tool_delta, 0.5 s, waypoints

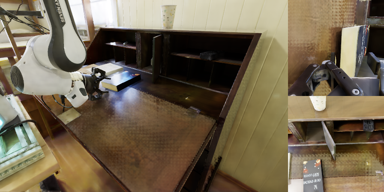R -177 269 614, 45 41 79, 20 -91 35, 60. Camera 285, 0 47 88, 100 1 0

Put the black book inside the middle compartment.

R500508518500500500499
